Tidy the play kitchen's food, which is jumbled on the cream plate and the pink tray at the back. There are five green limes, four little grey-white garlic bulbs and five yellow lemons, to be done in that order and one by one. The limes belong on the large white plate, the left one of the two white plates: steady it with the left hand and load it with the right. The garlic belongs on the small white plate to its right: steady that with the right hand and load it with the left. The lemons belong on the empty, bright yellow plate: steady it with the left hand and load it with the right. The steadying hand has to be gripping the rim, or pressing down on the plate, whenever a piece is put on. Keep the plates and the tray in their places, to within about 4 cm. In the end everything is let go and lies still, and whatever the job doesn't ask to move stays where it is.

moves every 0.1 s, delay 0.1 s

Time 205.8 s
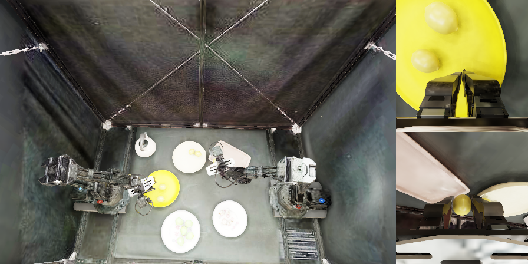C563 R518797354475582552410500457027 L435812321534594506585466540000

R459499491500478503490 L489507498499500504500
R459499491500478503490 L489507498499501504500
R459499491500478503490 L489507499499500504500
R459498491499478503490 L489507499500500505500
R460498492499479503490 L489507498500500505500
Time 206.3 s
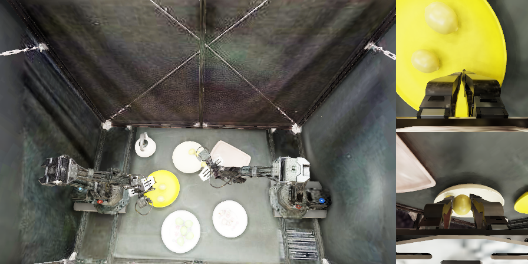C563 R504797349459581542429501429027 L435812321534594506585467540000

R460497493499480504490 L488507499500500505500
R460497495498481504490 L489507499500500504500
R460497494498481504490 L489507498499500504500
R459496494498481504490 L489507498499500505500
R457495494498481505490 L489507499500500505500
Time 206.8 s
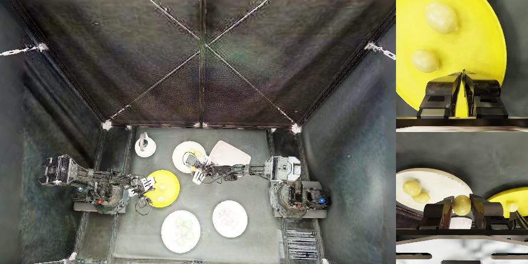C563 R487798343446581523464502407027 L435812321534594506585467540000

R457495495497482505490 L489507499500500504500
R456494495496483505490 L489507498500501504500
R456493495496483505490 L489507499499500505500
R456493494497483504490 L489507498499501505500
R456493494497484504490 L489507498500500504500
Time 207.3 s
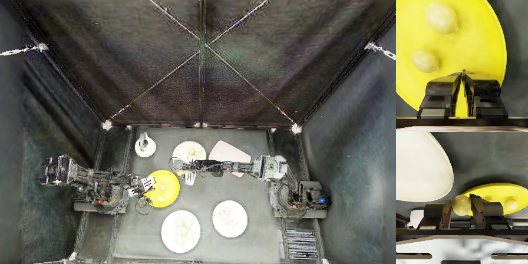C563 R471799338441580502497501400026 L435812321534594506585467540000

R456495494497484504490 L489507499500500504500
R456496494498485504490 L489507499500501505500
R459501497498487504490 L489507498500501505500
R465504499499489503490 L489507499500500504500
R473501500499492503490 L488507498499500505500
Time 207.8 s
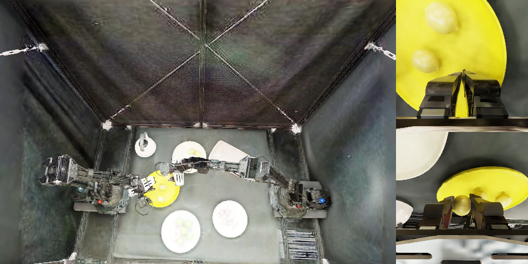C563 R455803334442580486523499403026 L435812321534594506585466540000

R480502502499496504490 L489507498499500505500
R485503503499499504490 L488507499499500505500
R487503504499501504490 L488507499500500505500
R488499505499501504490 L488507499500500505500
R490495505499501504490 L489507498500500504500
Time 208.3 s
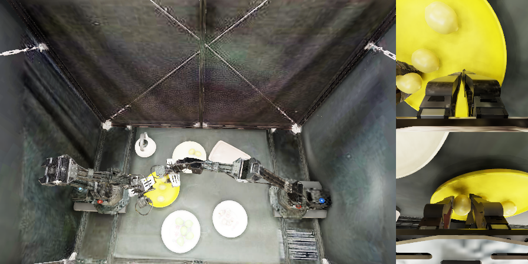C563 R451809333443580482528499404026 L435812321534594506585467540000

R491495504499501503490 L489507498500501504500
R492496504499501503490 L489507499500501505500
R492496505500502503490 L489507498499501504500
R492499505500502503490 L488507498499500505500
R493499505499502503490 L489507499499500505500
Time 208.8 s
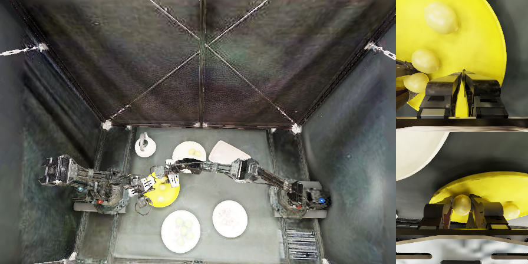C563 R450810333442580482528499404026 L435812321534594506585467540000

R495498505499502503517 L489507498500500504500
R496498506499502502517 L488507498500500505500
R496497506500502502514 L489506498500500504500
R498498510 L489507498500501504500
R498498510 L489507499500500504500
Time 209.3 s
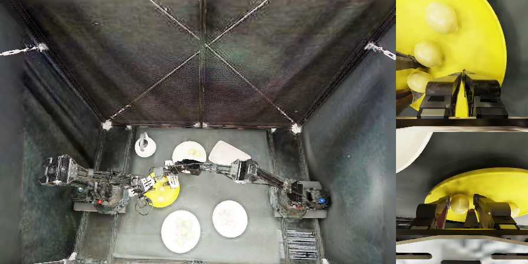C563 R449810331441579481529499404041 L435812321534594506585467540000

R499498510 L489507499499500505500
R499499509 L489507498499501504500
R500499508 L488507498500500505500
R500500505 L489506499500500504500
R501500505 L489507499500501504500
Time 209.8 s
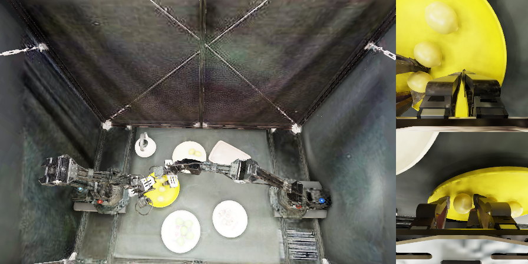C563 R448810332440578482528499404042 L435812321534594506585467541000

R501499504 L489507498500501504500
R501500503 L489507499499500504500
R501500503 L489507498499500504500
R501500503 L489507498499500505500
L489507499500500504500
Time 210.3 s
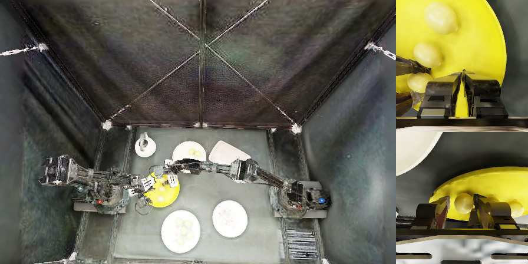C563 R448810333440578482527499404042 L435812321534594506585467540000

R500499502 L489506499500500504500
R501500502 L489507498500500505500
R500499502 L489507498500500504500
L489507499499500504500
R501500502 L489507498499501504500
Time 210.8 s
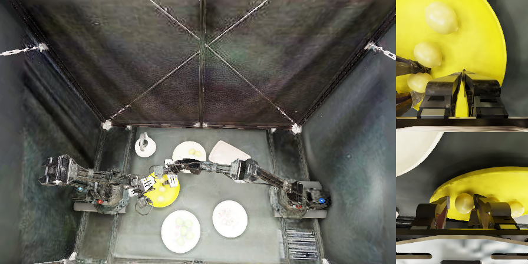C563 R448810333440578482527499404042 L435812321534594506585467540000

L489507498499500504500
L489507499500500505500
L489507499500500505500
R503489502 L489507499500500504500
R505480503 L489507498500500504500
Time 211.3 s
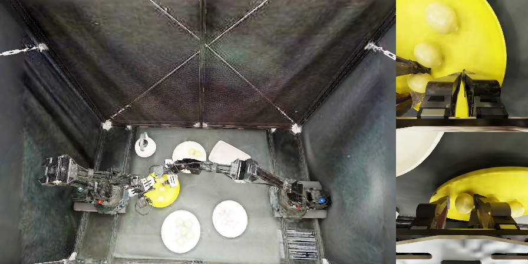C563 R448810334440578483527499404042 L435812321534594506585467540000

R513472503500501499500 L489507498500500504500
R517467500501502499500 L489507498500500505500
R523468500502505499500 L489507498499501505500
R525471497504507499500 L489506499499501504500
R526476492505508499500 L489507498499500504500
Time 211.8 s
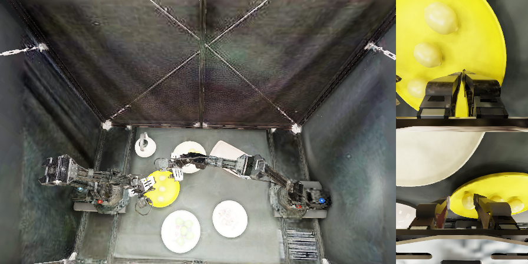C563 R460803343443582491516500401042 L435812321534594506586466539000

R526479488505508499500 L489507499500499505500
R526483487505508498500 L489507498500500505500
R527485488505508498500 L488507498500501505500
R527487489506508497500 L488507498500501505500
R527488488506508497500 L489507498500501504500
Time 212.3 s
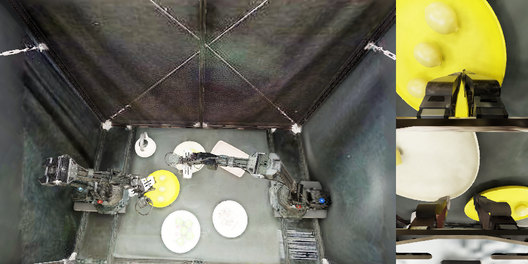C563 R474800348448585506497505400042 L435812321534594506585466540000

R526488489506508497508 L489507498499501504500
R526489488506507497508 L489507498499500505500
R513490483505502499505 L489507498499500505500
R511492483504500499500 L488507498500500505500
R511493483503501499500 L489507499500500504500
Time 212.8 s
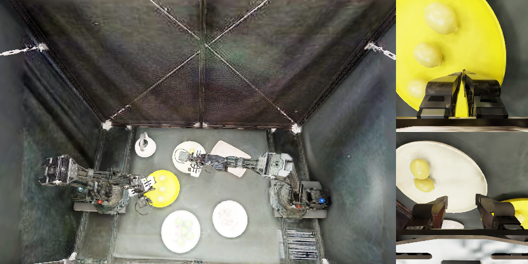C563 R487798353456587521479513403049 L435812321534594506585467540000

R511492484503501499500 L489507498500500504500
R505493483 L489507498500501505500
R503494482502498500500 L489507498500501505500
R502495482501498500500 L488507498499501505500
R502495483501498500500 L488507498499500505500
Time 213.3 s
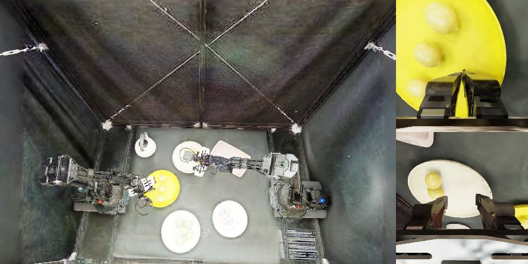C563 R495797354460588527472517405049 L435812321534594506585466540000

R501494483 L489507498499500504500
R501494483501498500500 L489507499500500504500
R501495484 L489507498500500504500
R501496484501498500500 L489507499500500505500
R499496484 L489507499500500505500
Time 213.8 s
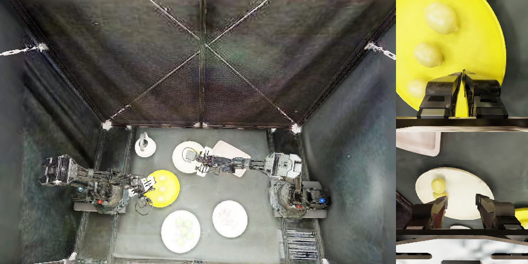C563 R498797355462588529470518406049 L435812321534594506585466540000

R496496484500497501500 L489506498499500504500
R494496484500496501500 L489507498499500504500
R493496484500496501500 L489507499500500504500
R493496483500496501500 L489507498500500505500
R493497483500496501500 L489507498500501505500
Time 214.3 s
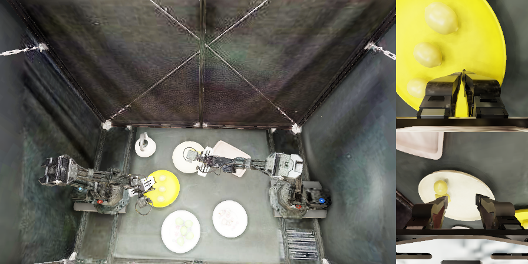C563 R499796355462588530469519407049 L435812321534594506585466540000

R493497483500496501500 L489507498499501504500
R493497485500496501500 L489506499499501504500
R494498488 L489507498499500505500
R496498494 L489507499500499505500
R499499498 L489507498500500505500
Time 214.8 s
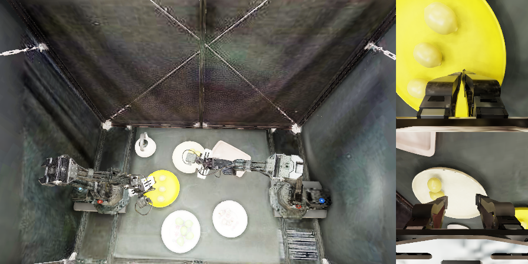C563 R498796351461587529472518406049 L435812321534594506585467540000

L489507498500501504500
L489507499500501504500
L489507498500501505500
L489507498500500504500
L489507499500500504500
L489507499499500504500
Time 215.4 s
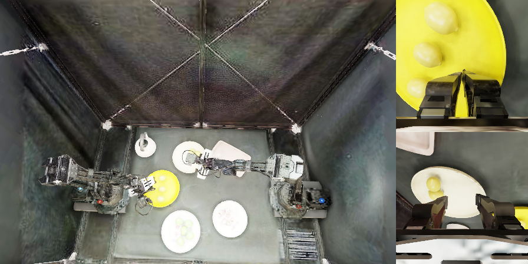C563 R498795351461587529472518406049 L435812321534594506585466540000

L489507498499501504500
L489507498499500504500
L489507498500500505500
L489507499500500505500
L489507499500500504500
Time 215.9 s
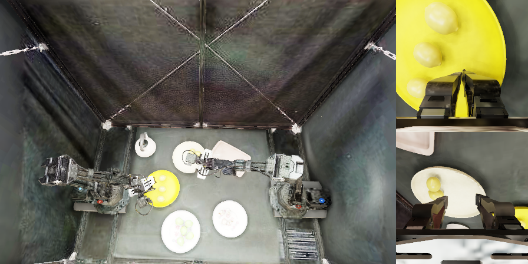C563 R498795351461587529472518406049 L435812321534594506585467540000

L489507498500501504500
L489507498500500505500
R502504512 L489507498500500505500
R503507522 L489507498499501504500
R505511533 L488507498499501505500
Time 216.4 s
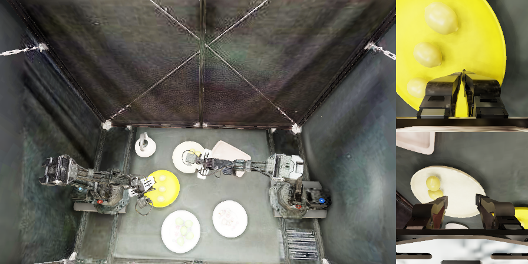C563 R497795352460587528474519405049 L435812321534594506585466540000

R506515539499503500500 L489507499499500504500
R504515536 L489507499500500504500
R502515532 L489507498500500505500
R499513526 L489507499500500505500
R498513521 L489506499500500504500
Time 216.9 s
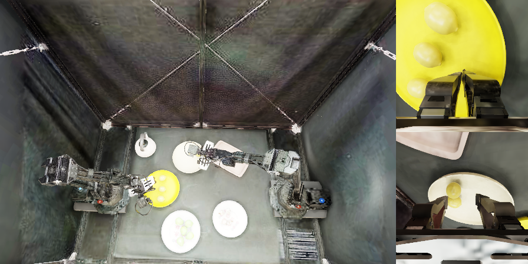C563 R500800366461587528473519406049 L435812321534594506585466540000

R496514515 L489507498499500505500
R495515512 L489507498499500504500
R493516510 L489507498500500504500
R493516510 L489507499500500505500
R493517509 L489507498500501505500
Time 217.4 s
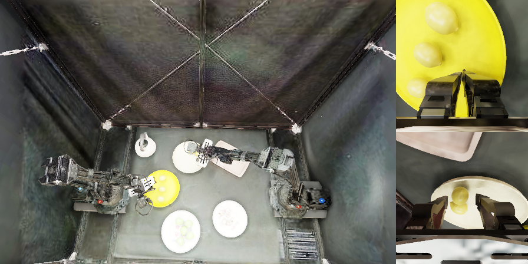C563 R498806369461587528473518405049 L435812321534594506585466541000

R493516510 L488507498499501505500
R496511508 L489507499499501504500
R498506508 L489507499500500504500
R499503506 L489507498500500504500
R499503506 L489506498500500504500
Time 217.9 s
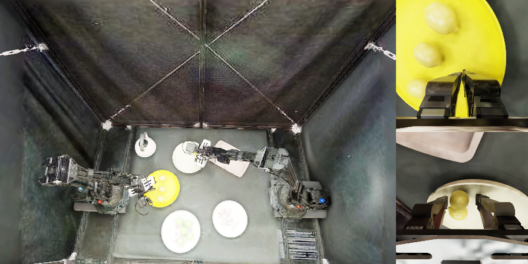C563 R496809371461587528473518405049 L435812321534594506585467540000

R500503506 L489507499500500505500
R500503505 L489507498499500504500
R500502504 L489507498499500504500
R500502503 L489507498499500505500
R500502501500500500460 L489507499500500505500
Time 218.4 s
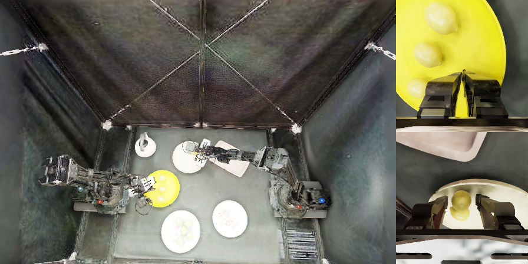C563 R496809372460587529472518406049 L435812321534594506585467540000

R500501500500500500460 L489507499500500504500
R500500500500500500464 L489507499500501504500
R501501500500500500472 L489507498500500505500
R500500500500500500473 L489507498500500505500
R500500500500500500473 L489507498500501504500
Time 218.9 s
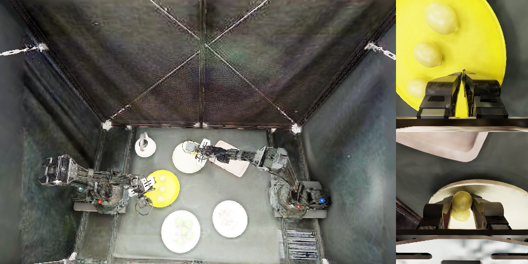C563 R496810372460587529472518406027 L435812321534594506585466540000

R502490498 L488507498499501505500
R504481497 L489507498499501504500
R507468496 L489507498499500504500
R508458495 L489507498500500504500
R507469496 L489507499500500505500
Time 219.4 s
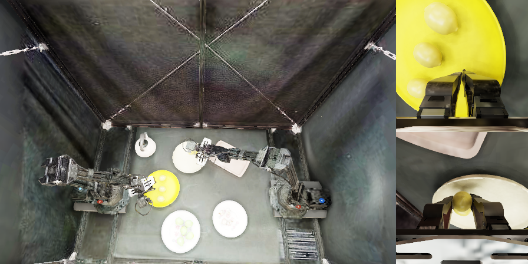C563 R498803371461588529472518406027 L435812321534594506585467540000

R504483497 L489507498500500505500
R503493498 L489507498499500504500
R502495498 L489507498499501504500
R502495498 L489507499500500504500
R502495498 L489507499500500505500
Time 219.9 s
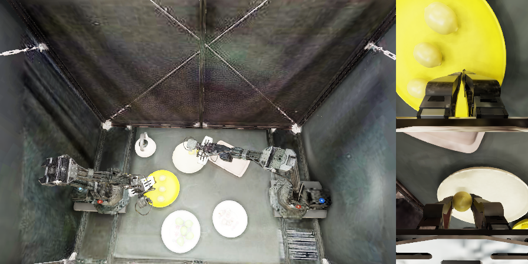C563 R499799371461588529472518406027 L435812321534594506585467540000

R501496498 L489507498500501505500
R501497499 L489507498500501504500
L488507498500500505500
L489507499499500505500
L489507498499501504500
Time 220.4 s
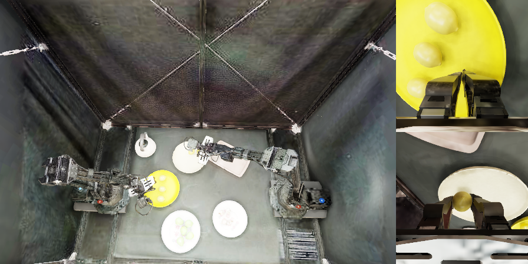C563 R499798371461587529472518406027 L435812321534594506585466540000

L488507499499500505500
L489507499500500505500
L489507499500500504500
L488507499500500505500
L489507498500500505500
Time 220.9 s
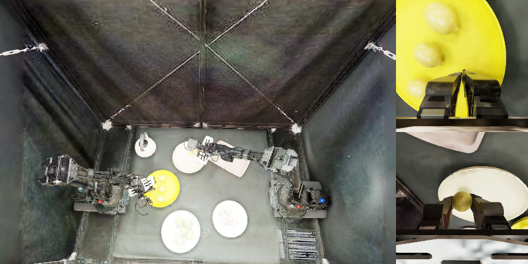C563 R499798371461587529472518406027 L435812321534594506585467540000

L490507498500500504500
L488507498499500505500
L489507498499501504500
L489507498499500504500
L489507499500500504500
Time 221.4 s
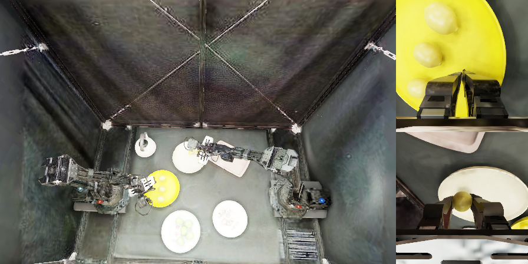C563 R499798371461587529472518406027 L435812321534594506585467540000

R492498490499499500490 L489507499500500504500
R485497479498498500490 L489507498500500505500
R476494469498497501490 L489507498500500504500
R472495465498496502490 L489507499499500504500
R472497465497495501490 L489507498499501504500
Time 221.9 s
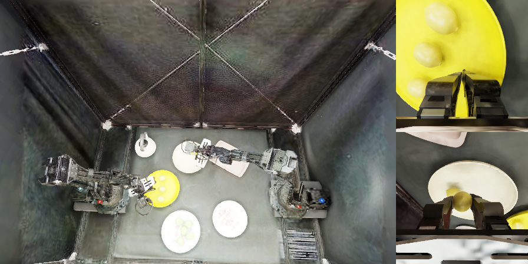C563 R495797364460588526474517405027 L435812321534594506585466540000

R473501466497496501490 L489507498499500505500
R474503467496496501490 L489507498500500505500
R474504466496495501490 L489506499500500504500
R474504466496495501490 L489507499500500504500
R474504467496495500490 L489507498500501505500
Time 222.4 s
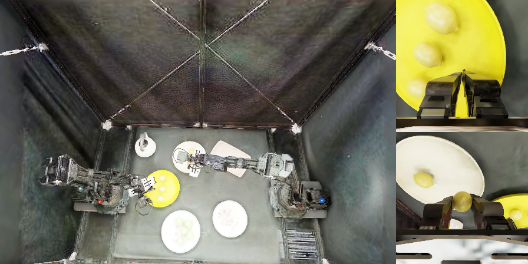C563 R484795349456588518480511403027 L435812321534594506585467540000

R474504466496494500490 L489507499500500505500
R474505465497494501490 L489507498500500504500
R474505466497495501490 L489507498499500504500
R474505465496495501490 L489507499499501504500
R474505465496495501490 L489507499499500504500
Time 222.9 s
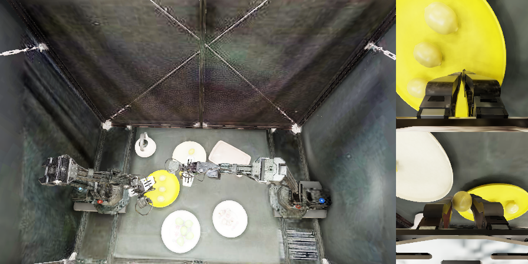C563 R474795335454588511488506401027 L435812321534594506585467540000

R474504465496495501490 L489507499500500505500
R474507465497495501490 L489507498500500505500
R474508466497495501490 L489506499500500504500
R476513468498495501490 L489507499500500504500
R480517474498497500490 L489507499500500504500
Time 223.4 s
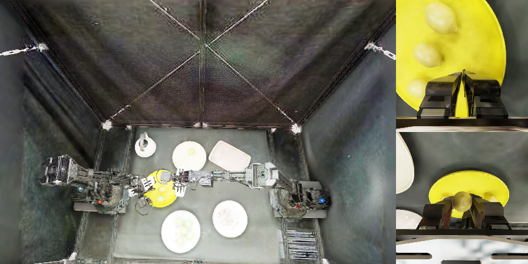C563 R464797321452588503494501400027 L435812321534594506585467540000

R484516480 L489507499499500504500
R488517487 L489507498499500504500
R491517492499499500490 L489507498499500504500
R492516495 L489507499500500505500
R493514494 L489507499500500505500
